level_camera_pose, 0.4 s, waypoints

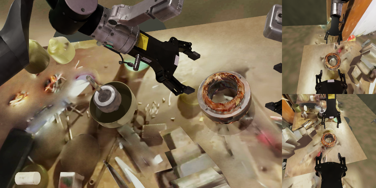R 41 620 322, -67 70 23, 33 0 94, 70. L -114 619 383, 59 79 -14, -21 -1 -98, 70. Camera 715, -29 83 47, 95 33 0
R510655331433570523533500594070 L471655346559579486479499402070

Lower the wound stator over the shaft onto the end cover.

R507658331433570524533500594071 L468659346563576481473499404071
